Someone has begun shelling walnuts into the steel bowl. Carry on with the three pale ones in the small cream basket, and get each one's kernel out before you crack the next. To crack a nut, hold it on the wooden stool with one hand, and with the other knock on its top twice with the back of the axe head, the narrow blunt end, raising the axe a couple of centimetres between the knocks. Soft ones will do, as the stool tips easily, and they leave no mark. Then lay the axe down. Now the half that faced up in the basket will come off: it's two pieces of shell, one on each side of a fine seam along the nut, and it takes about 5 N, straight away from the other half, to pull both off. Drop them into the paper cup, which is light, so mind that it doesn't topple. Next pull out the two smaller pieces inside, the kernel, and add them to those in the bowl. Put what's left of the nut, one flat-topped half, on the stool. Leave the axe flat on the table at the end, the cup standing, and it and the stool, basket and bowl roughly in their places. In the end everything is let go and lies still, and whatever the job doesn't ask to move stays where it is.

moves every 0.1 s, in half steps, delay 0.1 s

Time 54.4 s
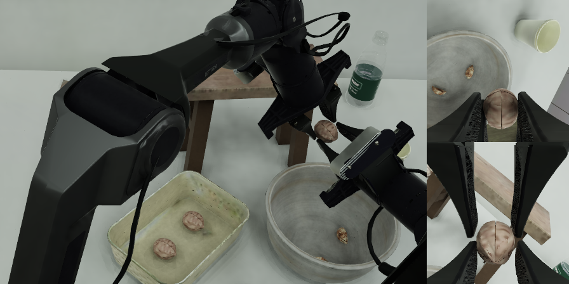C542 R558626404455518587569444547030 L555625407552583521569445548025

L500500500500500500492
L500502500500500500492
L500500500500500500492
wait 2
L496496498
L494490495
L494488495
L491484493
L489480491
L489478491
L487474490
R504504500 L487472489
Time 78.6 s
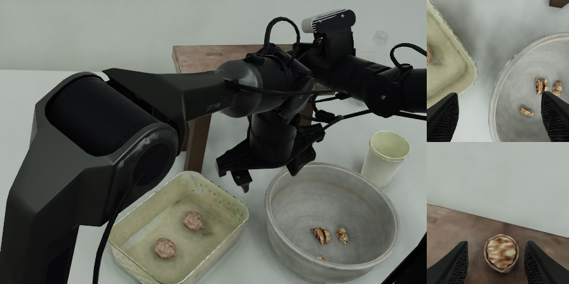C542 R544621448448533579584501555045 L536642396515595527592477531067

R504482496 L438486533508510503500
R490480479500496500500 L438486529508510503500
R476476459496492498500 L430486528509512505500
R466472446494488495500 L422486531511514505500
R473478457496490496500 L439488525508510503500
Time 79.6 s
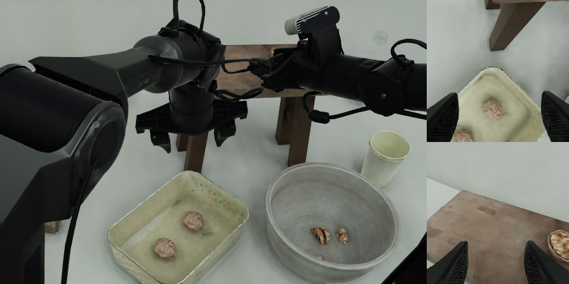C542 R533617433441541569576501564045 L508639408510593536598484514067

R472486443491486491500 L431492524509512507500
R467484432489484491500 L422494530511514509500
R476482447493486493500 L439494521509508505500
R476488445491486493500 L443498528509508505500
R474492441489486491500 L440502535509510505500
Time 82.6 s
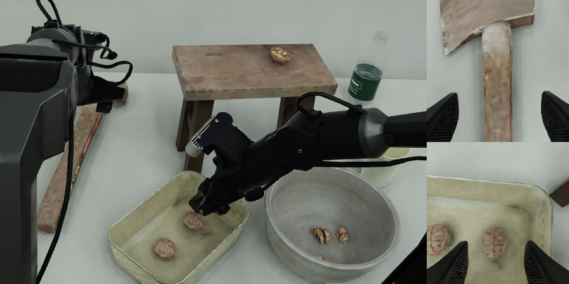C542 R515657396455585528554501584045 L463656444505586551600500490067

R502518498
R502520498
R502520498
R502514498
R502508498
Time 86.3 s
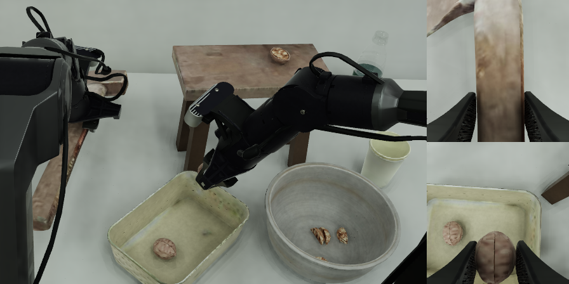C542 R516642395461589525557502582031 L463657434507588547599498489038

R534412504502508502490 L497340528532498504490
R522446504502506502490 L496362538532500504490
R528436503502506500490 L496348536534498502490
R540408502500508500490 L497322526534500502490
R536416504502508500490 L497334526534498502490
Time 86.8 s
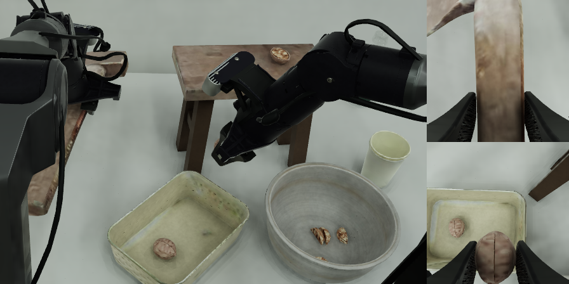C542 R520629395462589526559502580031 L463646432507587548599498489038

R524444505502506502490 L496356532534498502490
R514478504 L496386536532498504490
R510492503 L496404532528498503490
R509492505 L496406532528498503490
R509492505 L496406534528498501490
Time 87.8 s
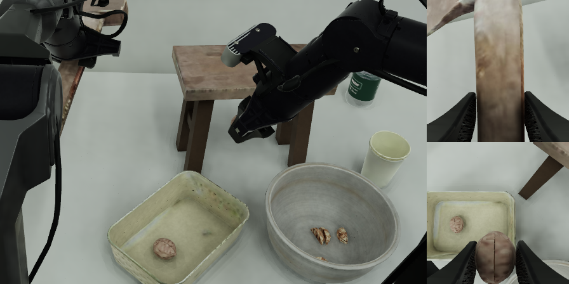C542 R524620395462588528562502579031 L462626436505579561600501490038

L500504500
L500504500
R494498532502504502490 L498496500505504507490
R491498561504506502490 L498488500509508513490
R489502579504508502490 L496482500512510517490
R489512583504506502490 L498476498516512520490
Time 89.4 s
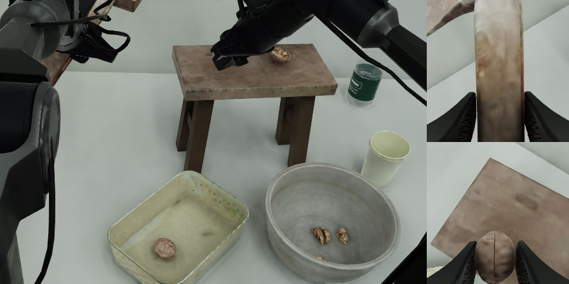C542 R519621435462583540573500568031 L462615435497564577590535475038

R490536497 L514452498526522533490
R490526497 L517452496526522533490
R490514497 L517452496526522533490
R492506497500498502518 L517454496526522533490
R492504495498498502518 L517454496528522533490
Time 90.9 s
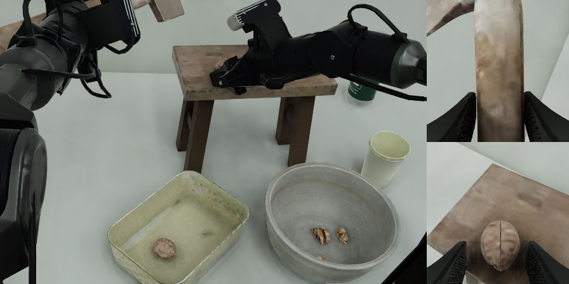C542 R520625434445562556572501569047 L469600429504529596536589472038

R500492498535500532500 L528472485527522529490
R500492498531500528500 L526472485525520527490
R498490498525498525500 L524474487522518523490
R496490496522496519500 L524476487518514518490
R498492496520498518500 L522478486517514514490
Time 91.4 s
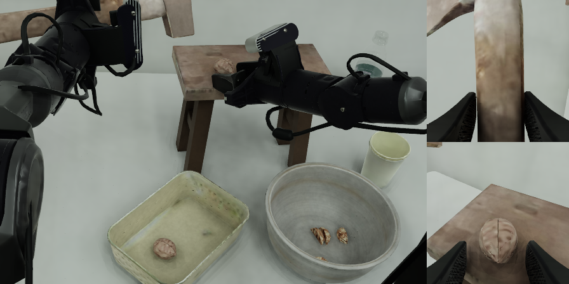C542 R520625434436537567572502569047 L473598426511519597515597479038

R500496496518498516500 L522480486517514514490
R500502498516500516500 L524480487517514514490
R500508498511500511500 L519482490515512510490
R500512500506500505500 L513482493511508505490
R500512500 L510484497510506501490
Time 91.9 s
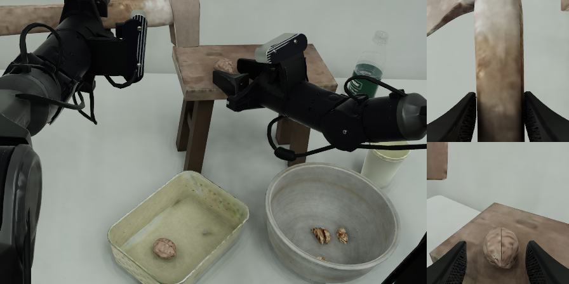C542 R520622433432522570572501570047 L476597424516515597505599484038

R500514500 L508484497508504499490
R500514500 L506486497508504499490
R500514500 L506486497508504499490
R500512500 L506488499506502499490
R500508500 L504490500
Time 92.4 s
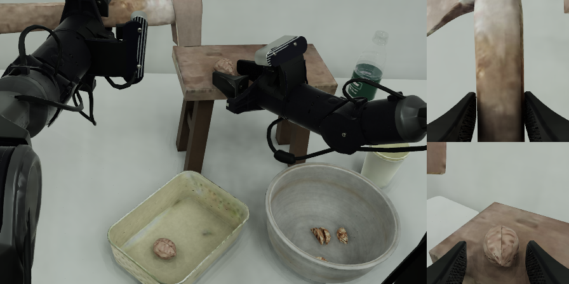C542 R520623433432521570572501570047 L476596424518513598505599486038

L502496500
hold
hold
hold
hold
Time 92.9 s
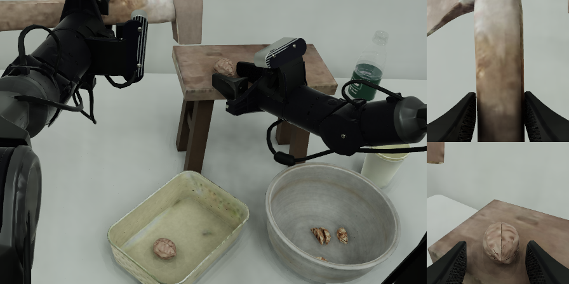C542 R520624433432522570572501570047 L476596424518512598505599487038

hold
R498504502 L523506511
R498506504 L544512521
R498504504 L540514521
R497502506 L540520525
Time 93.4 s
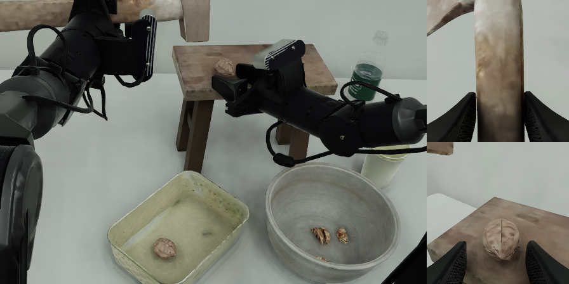C542 R520625433432522570572501570047 L480595425518510598505599489038

R497502506 L538520524
R497504506 L540516525
R499504506 L530512517
R499504506 L526508517
R500504504 L524506517
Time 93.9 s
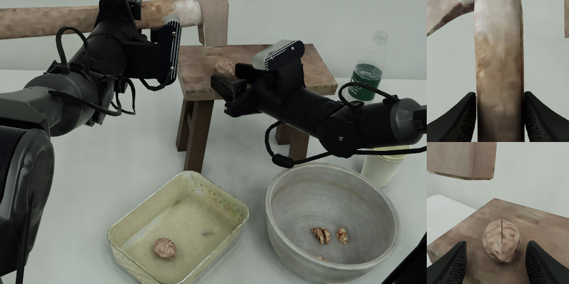C542 R520625433432521570572501570047 L486599428517512598506599487038

R500504504 L526506515
R500504504 L527506513
R500504504 L525504513
R502504502 L525502513
R502504502 L525500513
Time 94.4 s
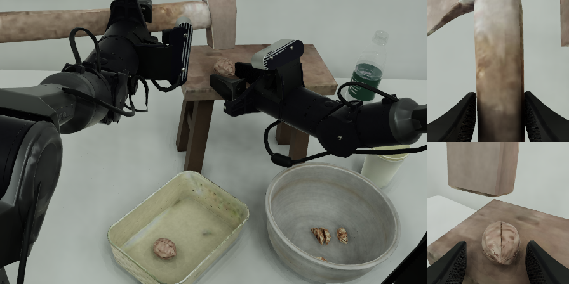C542 R520625434432521570572501570047 L490601430517513598506599486038

R502504502 L521498510
R502504502498500500471 L517496510
R502504500498500500471 L513496508
R498504498498500500485 L511494505
R496504496500498498489 L509494505504504502490
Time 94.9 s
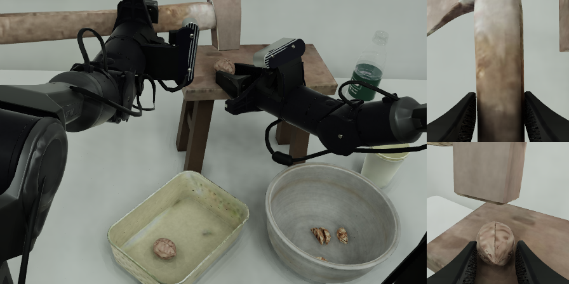C542 R520625435432521570572501569030 L491601431517513598506599486038

R496504496500498498489 L509494505
R496504496500498500489 L510496503
R496504496 L508498503
R498502496 L506500501
hold
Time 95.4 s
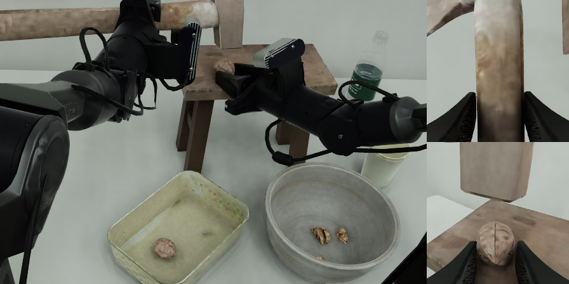C542 R520625435432521570572501570030 L492601432518512598505599487038

hold
hold
hold
L498516498
L496534498
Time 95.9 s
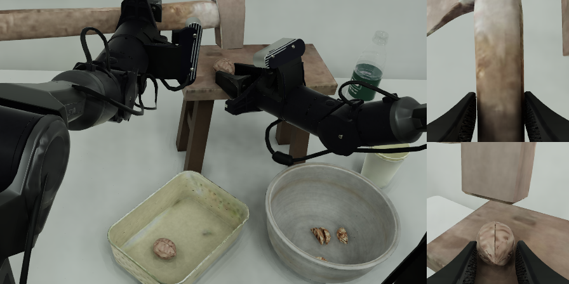C542 R520625435432521570572501570030 L493601432518511598505599487038

L496562496
L494588495
L494578495
L492550497
L492536495493498505490
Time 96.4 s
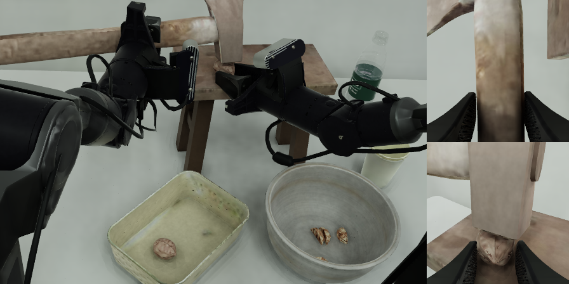C542 R520625434432521570572501570030 L493608432519507598508599491038

L492506495491498507490
L493478493491498507490
L495452493491500507490
L494430495494500503490
L494442495
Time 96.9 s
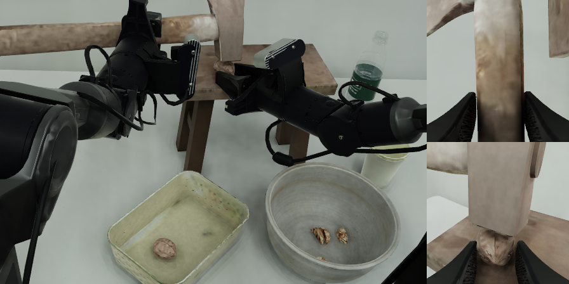C542 R520625434432521570572501570030 L493603432519511597505599487038

L494466495
L494520495
L494562495
L494588495
L494602497
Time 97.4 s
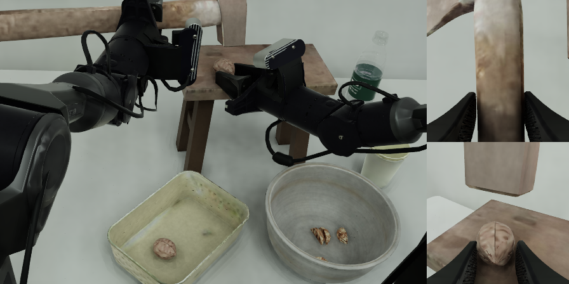C542 R520625434432521570572501570030 L493604432519509598506599490038

L492574497
L492540495
L492504495493498507490
L494476495493498509490
L494442495491498509490
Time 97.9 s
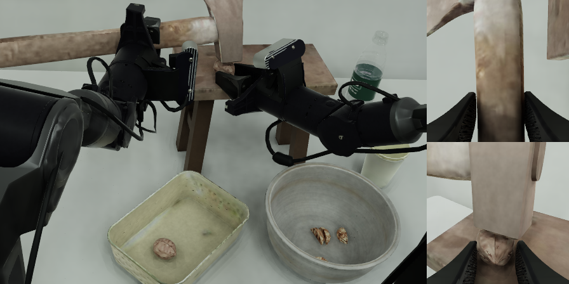C542 R520625434432521570572501570030 L493608432519509598507599490038

L495412493493498505490
L495428493
L495456493
L495490493
L496508496
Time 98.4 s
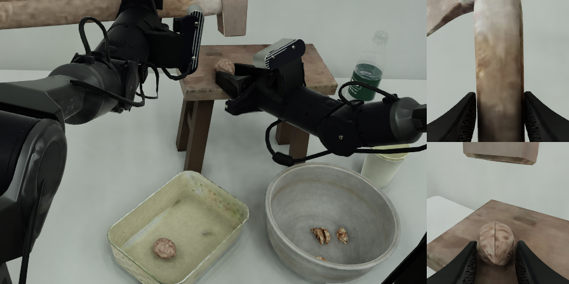C542 R520625434432521570572501570030 L493596432518509598505599490038

L496510496
L496506496
L496502496
L496498496
L498498496
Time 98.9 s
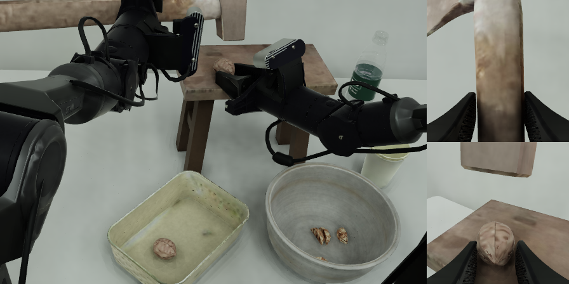C542 R520625434432521570572501570030 L492597432518512598505599487038

hold
hold
hold
hold
hold
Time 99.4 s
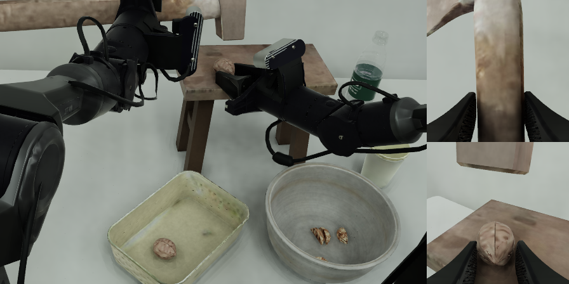C542 R520625434432521570572501570030 L492597431518512598505599487038

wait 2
L489504509491498487490
L478510516483494474490
L468512521476488463490
L459510524476486461490
L457514523474484461490
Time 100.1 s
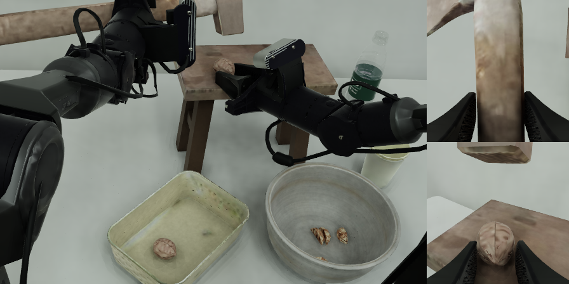C542 R520625434432521570572501570030 L489598433516519597521595478038

L457518523472482459490
L459522522472482463490
L460526520472482463490
L462530518472482463490
L462534518472480461490
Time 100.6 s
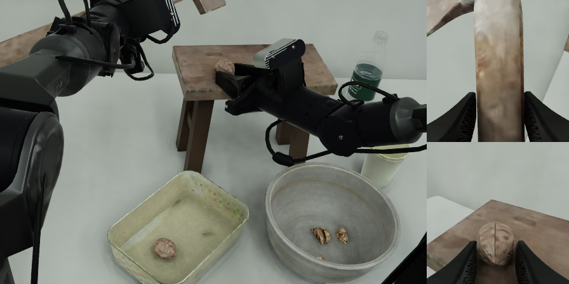C542 R520625434432521570572501570030 L482600435511531594546583467038

R502488496 L462540518470480462490
R507472493 L464544518470478462490
R518466484500502496490 L466548516468478462490
R527460477504502496490 L468552515468476462490
R542462466511502495490 L468558513468476466490
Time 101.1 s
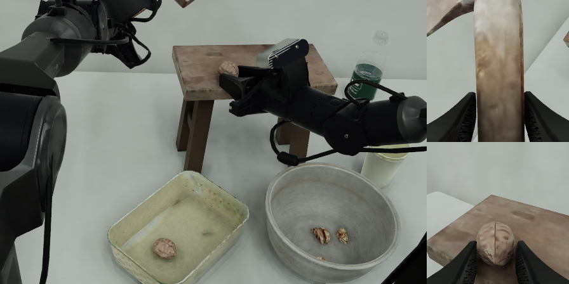C542 R523625432433525570572501569030 L476607438507546588570561462038

R551462457517504494490 L468562513468476466490
R557464454521504492490 L469568511465476470490
R557464454521504492490 L469570509465474470490
R555456458525504493490 L471574505463472470490
R553446460531504495490 L472578503463472472490
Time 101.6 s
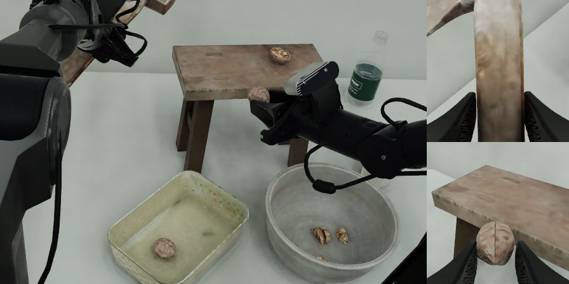C542 R535628422437531571573492568030 L471618441505562578587536466038

R549448461535506494490 L472584499463472472490
R546450465535508490490 L470588497463472474490
R544454469536508488490 L470594495461472473490
R543456473538510486490 L475600493461470473490
R528454487531506493490 L481576490470478481490
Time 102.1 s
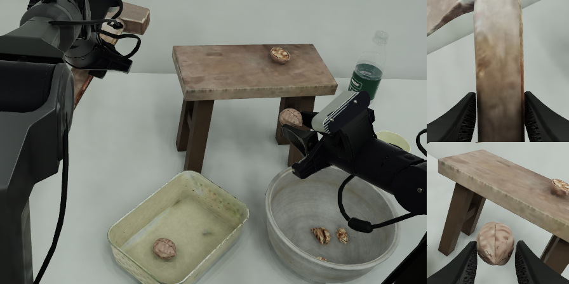C542 R548629411444530577572472563030 L466635442504578563597512479038

R521454492531506493490 L485578488474482485490
R521456492531508493490 L487584490475486487490
R524458487533508490490 L487594494475484487490
R517456496527508495490 L491576491479488490490
R517456496527506495490 L493578491483492494490
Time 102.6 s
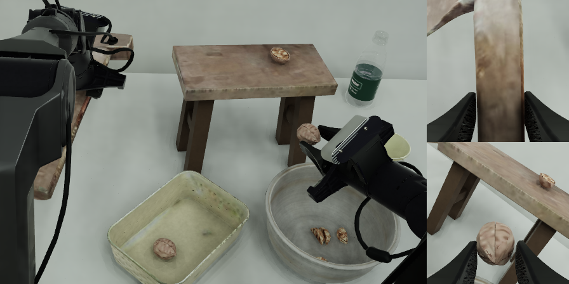C542 R554631406451528582570456557030 L464650442504585553599503488038

R519458492529506495490 L494582495486494496490
R524460487531508491490 L494592497486496496490
R517458494527508495490 L493578491486496496490
R508454503522506500490 L494578485486496496490
R501452508517504506490 L494578483488498497490
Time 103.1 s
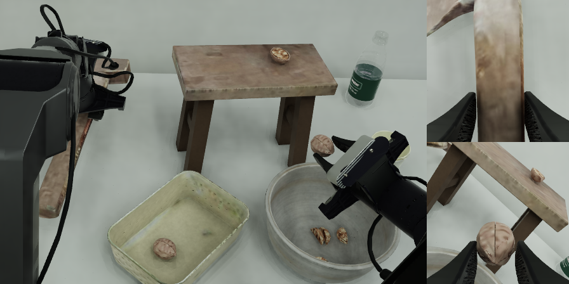C542 R558632403455526586566445551030 L464663444504586551599501490038

R495452509515502508490 L494576483488498499490
R495452509515502510490 L496574479488500499490
R495454509515502510490 L497564475486498498490
R495460508513500508490 L495554475488498499490
R493472505509500505490 L495540477488498497490
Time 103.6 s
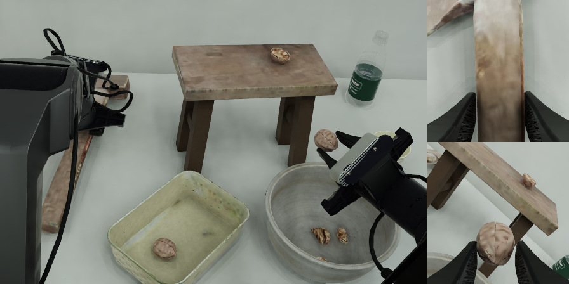C542 R559629403455521587567444548030 L464671445504586551599502490038

R496484504 L495534477488500497490
R496494502 L497532475488498497525
L497532475488498499525
L495532475488498499520
L497560455474500497500
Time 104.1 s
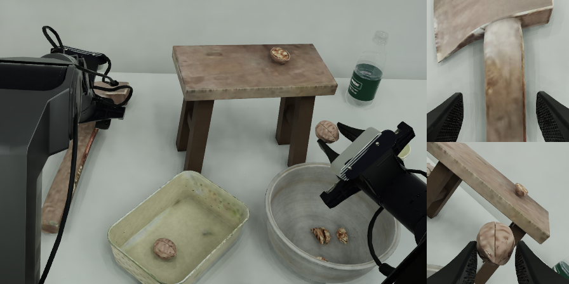C542 R558626404455518588569444546030 L463666449503581559600503491061

L502572448470500497500
L504566450472502497500
L504552460478502498500
L503500476486502498500
L501452490
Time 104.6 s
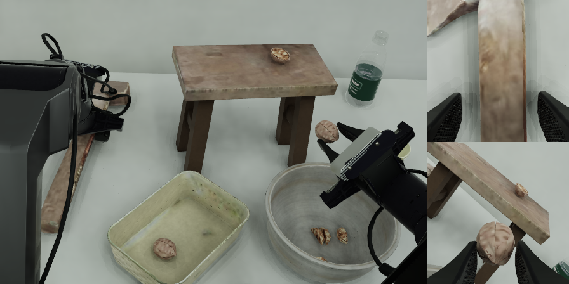C542 R558626404455517588569444546030 L463674443504588548600500491061

L502418500
L499420510
L510416503506496497483
L521416492505494492483
L526406485503492490492
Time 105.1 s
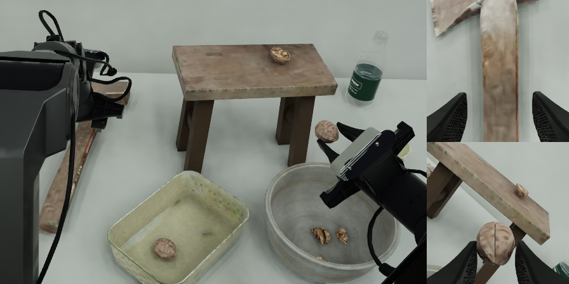C542 R558626404455517588568444546030 L463662441505588546600498492046

L541412474503490488500
L554420466502490484500
L561428461500488482500
L544450471499492488500
L546452467500490486500
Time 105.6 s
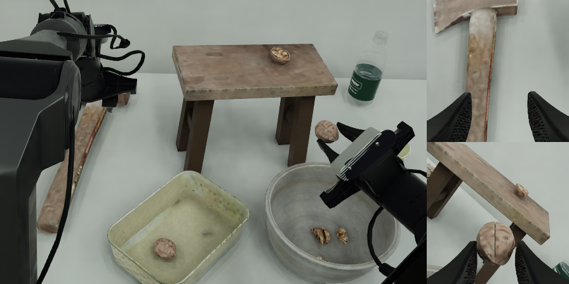C542 R558626404455517588569444546030 L471648435509588547600490500045

L549448459500488484500
L558440450498488480500
L544452465500492484500
L546454463500492484500
L551454455498490482500
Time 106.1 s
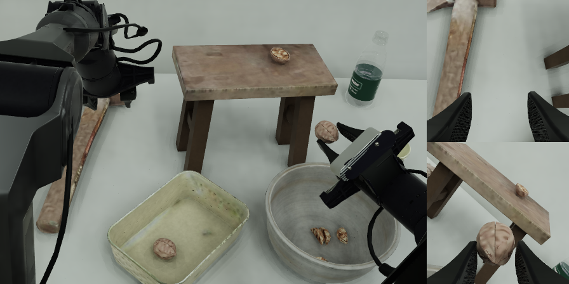C542 R558626404455518588569444546031 L478640427513588546598481508045

L561446444496486479500
L547458461498490484500
L550458463498490482500
L557458458496490479500
L570452450495488475500
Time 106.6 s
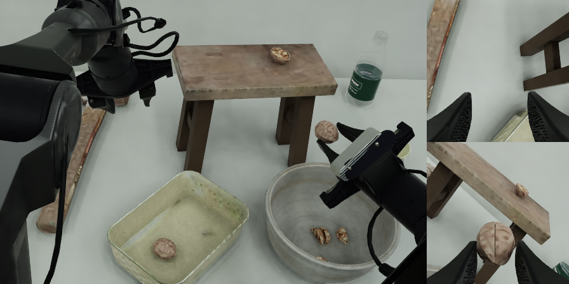C542 R558626404455518588569444546031 L486633420518588545595472516045

L554462464496492481500
L558464468494494481500
L566462467492494479500
L581454463493492477500
L561458475496494481500
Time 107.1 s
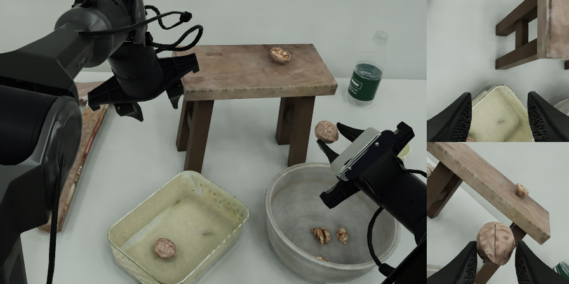C542 R558626404455518588569444546031 L497628412525588541589463525045

L565458481496494481500
L572456482494494479500
L587452478493494477500
L566462483496496483500
L568468486494498483500
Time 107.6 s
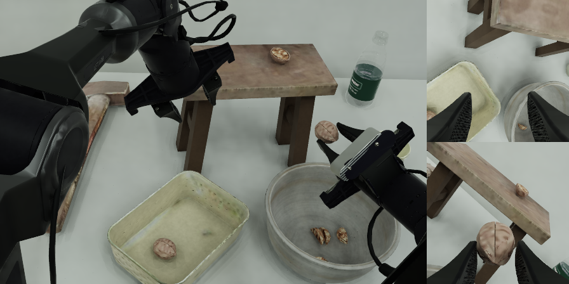C542 R558626404455518588569444546031 L511621407534586537582453533045

L576468486492498483500
L592468484488498481500
L570476488492498485500
L570478484489498487500
L577476480490500485500
